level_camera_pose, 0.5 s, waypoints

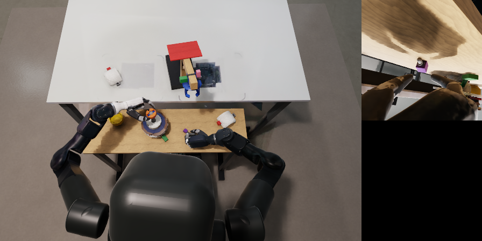R 45 1142 388, -47 52 71, -75 19 -64, 26, tips -1 90 168, 6 138 173, -6 102 117, -26 105 118, -44 107 116. L -127 983 429, 80 52 -31, 37 0 93, 46, tips -6 74 182, -5 140 187, 9 98 122, 27 101 123, 45 104 119. Camera 1085, 0 93 37, 100 0 0
R511786347453552571425519436026t500500500i500500500m500500500r500500500l500500500 L468746357580552469537500593046t500500500i500500500m500500500r500500500l500500500

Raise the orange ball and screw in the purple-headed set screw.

R510787349453552571426520436032 L468746357580551469537499593030t500498500
